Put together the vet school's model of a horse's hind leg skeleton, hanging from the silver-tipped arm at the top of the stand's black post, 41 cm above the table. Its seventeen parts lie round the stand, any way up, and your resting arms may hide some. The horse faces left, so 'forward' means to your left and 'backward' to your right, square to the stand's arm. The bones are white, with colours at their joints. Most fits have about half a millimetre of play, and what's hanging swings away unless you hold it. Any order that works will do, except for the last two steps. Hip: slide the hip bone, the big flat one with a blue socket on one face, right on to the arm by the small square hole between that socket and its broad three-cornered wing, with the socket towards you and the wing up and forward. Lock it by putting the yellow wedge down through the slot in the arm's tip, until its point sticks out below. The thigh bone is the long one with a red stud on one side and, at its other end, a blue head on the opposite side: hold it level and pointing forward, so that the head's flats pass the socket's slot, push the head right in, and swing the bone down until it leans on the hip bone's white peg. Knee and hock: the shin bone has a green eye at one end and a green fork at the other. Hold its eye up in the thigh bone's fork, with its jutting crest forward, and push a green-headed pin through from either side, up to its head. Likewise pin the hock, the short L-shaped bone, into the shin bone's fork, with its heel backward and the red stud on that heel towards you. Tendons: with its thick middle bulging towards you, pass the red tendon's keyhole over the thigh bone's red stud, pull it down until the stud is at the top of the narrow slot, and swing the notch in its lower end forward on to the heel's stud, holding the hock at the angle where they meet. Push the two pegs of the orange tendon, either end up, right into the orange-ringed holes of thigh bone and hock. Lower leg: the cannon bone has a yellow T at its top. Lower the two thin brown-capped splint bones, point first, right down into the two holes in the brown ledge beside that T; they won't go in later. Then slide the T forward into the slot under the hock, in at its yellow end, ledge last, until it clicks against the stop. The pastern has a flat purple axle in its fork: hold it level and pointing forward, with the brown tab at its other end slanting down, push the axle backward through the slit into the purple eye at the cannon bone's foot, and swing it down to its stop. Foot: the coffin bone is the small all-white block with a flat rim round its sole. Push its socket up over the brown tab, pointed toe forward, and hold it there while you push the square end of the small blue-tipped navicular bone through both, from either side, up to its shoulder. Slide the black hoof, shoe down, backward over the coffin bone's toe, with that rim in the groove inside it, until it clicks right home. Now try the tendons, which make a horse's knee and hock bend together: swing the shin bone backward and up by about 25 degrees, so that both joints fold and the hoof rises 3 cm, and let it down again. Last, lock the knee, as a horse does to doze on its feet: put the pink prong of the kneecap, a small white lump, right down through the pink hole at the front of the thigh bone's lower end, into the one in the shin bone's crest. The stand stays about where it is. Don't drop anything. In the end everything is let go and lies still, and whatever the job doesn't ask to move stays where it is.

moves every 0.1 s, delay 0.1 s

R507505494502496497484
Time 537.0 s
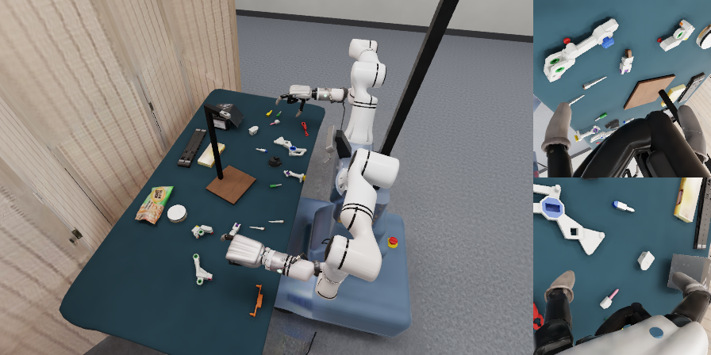C550 R524719543446582482416447512103e602648551 L476721362485573567413459526100e541645319

R515510488505492494484
R520513483507488490481
R521513480508487489489
R518513480509486489483
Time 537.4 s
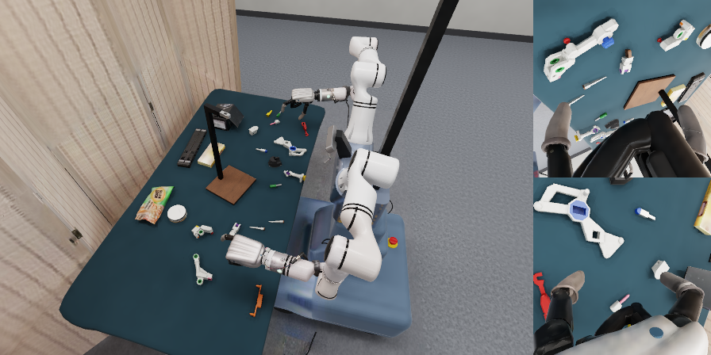C550 R530724538457588482410455498080e602645551 L476721362485573567413459526100e541645319

R515513480508486489489
R509512483508486489484
R505513483508486489489
R498516485509486489483
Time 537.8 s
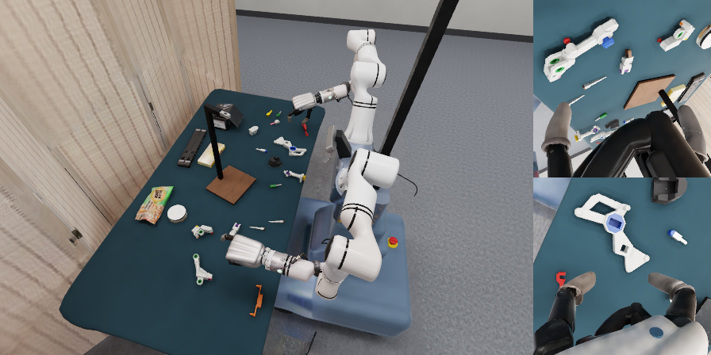C550 R535728531472595485407469478058e598639552 L476721362485573567413459526100e541645319

R494518486508486489489
R488522488508486489500
R485525489509486489500
R483526490508488490500
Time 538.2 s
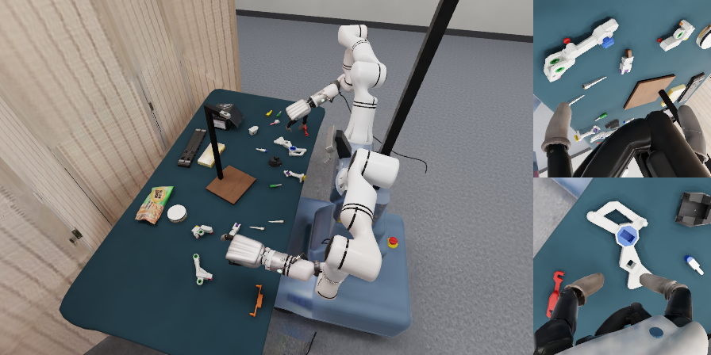C550 R532737525491599495411490455039e587634551 L476721362485573567413459526100e541645319

R484525492506489491500
R491523495503494495500
R497521498
R501519499
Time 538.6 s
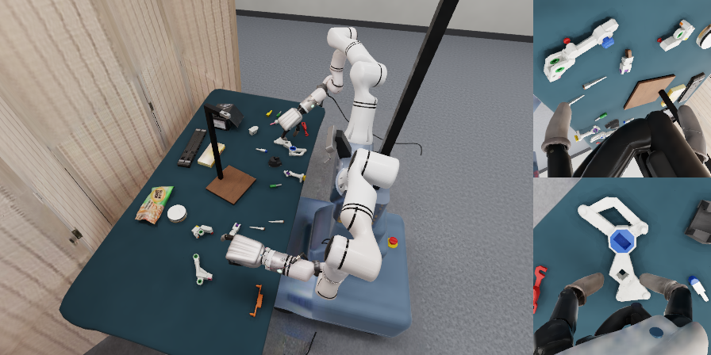C550 R527746523501600501417502445039e578637550 L476721362485573567413459526100e541645319

R500516500
R500511499
R500507499
R500503500
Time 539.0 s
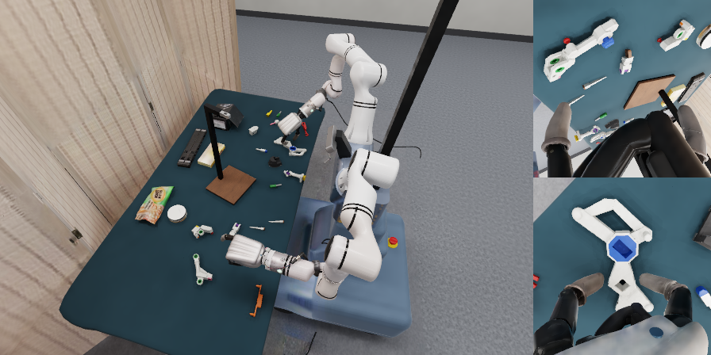C550 R528752522502600501417502445039e577642550 L476721362485573567413459526100e541645319

hold
hold
hold
R499507500
R500513500
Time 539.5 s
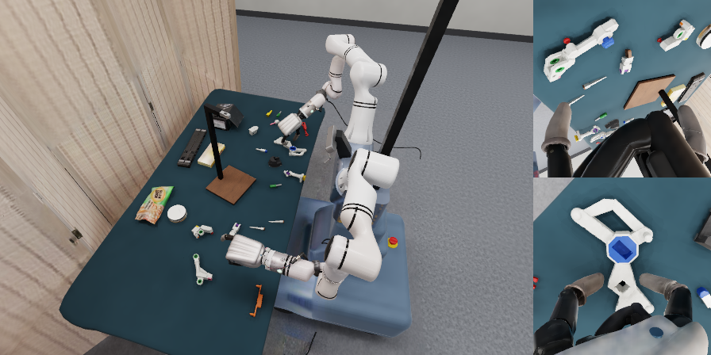C550 R528753522501600501417502445039e577644550 L476721362485573567413459526100e541645319

R501517499
R501517499
R501516499
R501515499
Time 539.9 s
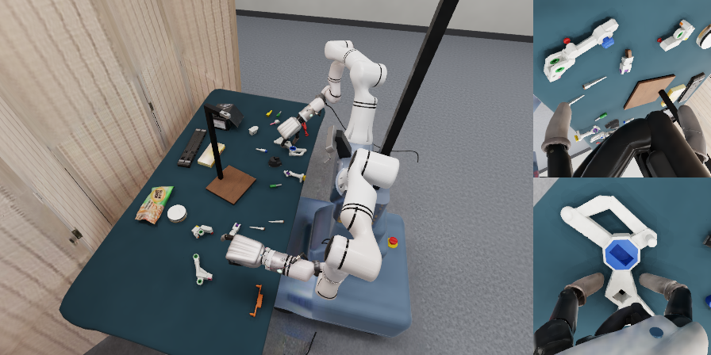C550 R527759523501600501416502445039e577649550 L476721362485573567413459526100e541645319

R501509499500500500463
R502503498500500500463
R502501499500500499481
R501501499500500499481
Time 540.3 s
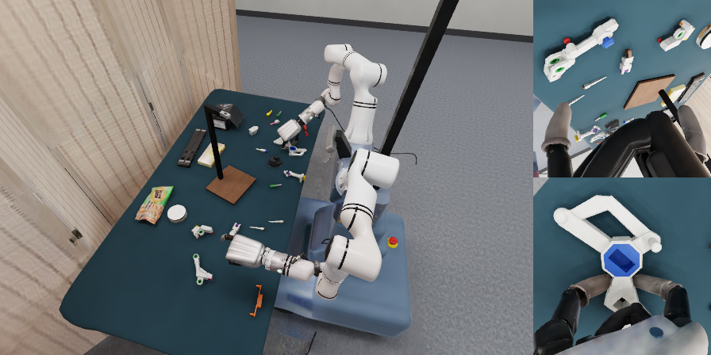C550 R527762522501600501416501445024e577652549 L476721362485573567413459526100e541645319

R501501500500500499481
R501495500
R501489501
R499471501
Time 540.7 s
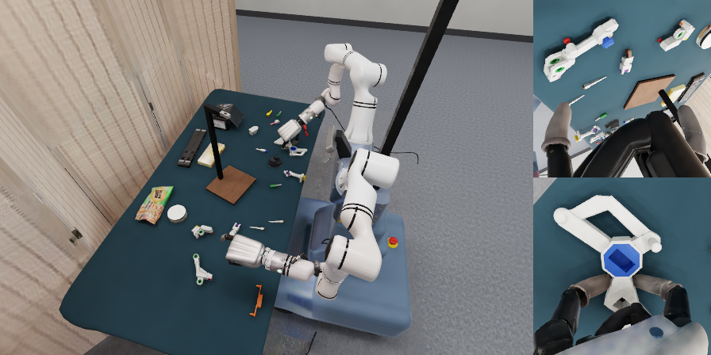C550 R528761522502600501416502445024e577650550 L476721362485573567413459526100e541645319

R498457501
R497470502
R497490503
hold
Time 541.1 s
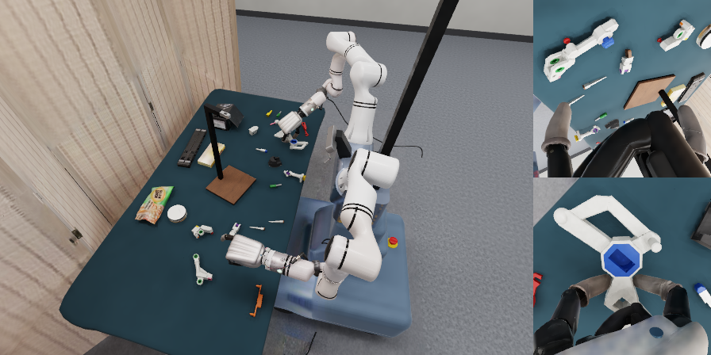C550 R528750522502600501416502445024e577640550 L476721362485573567413459526100e541645319

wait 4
R492493486498496501490
R486486472497493501490
R480483457496489501490
R478483451495487500490
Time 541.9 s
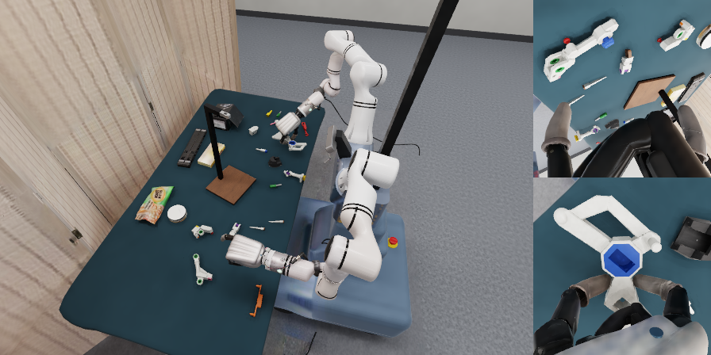C550 R524747515501600498420500440024e574638549 L476721362485573567413459526100e541645319

R478485447496486500490
R479487446497486501490
R481491444497485500490
R480493443498485500490
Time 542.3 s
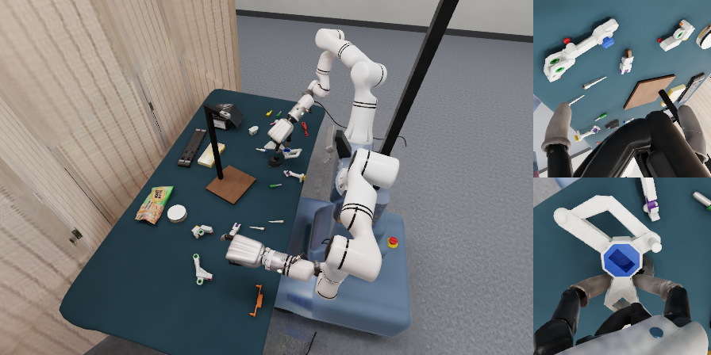C550 R516741494502600493433496426024e563636545 L476721362485573567413459526100e541645319

R480497442499484500490
R480499443500484500490
R481503444501483501490
R482504442501483502490
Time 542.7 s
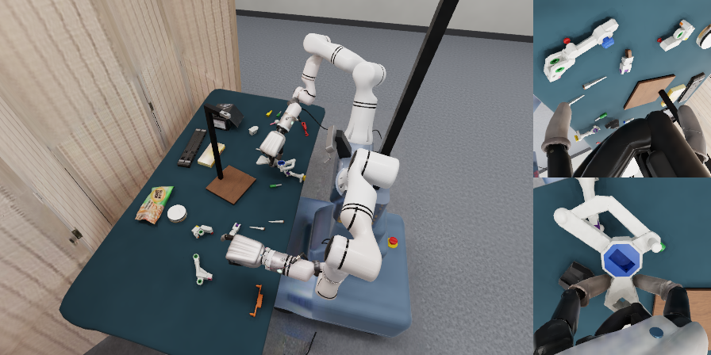C550 R507740471504600493450496413024e549638535 L476721362485573567413459526100e541645319

R483509442502483502490
R484511442502482502490
R488515443503481502490
R491518443503480503490
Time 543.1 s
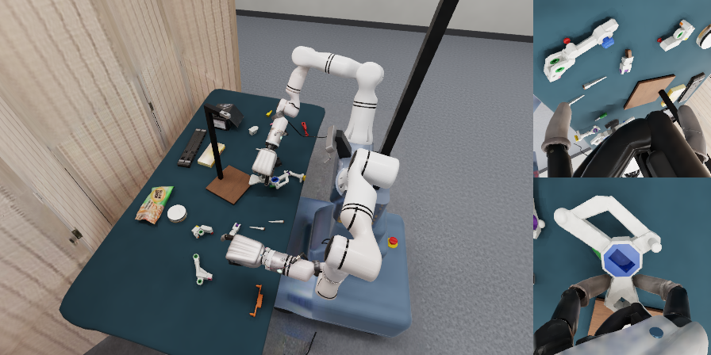C550 R500744449503600496471497404024e535642518 L476721362485573567413459526100e541645319

R495519450503483503490
R498519458503485503490
R501521477501491501490
R502522492500496501490
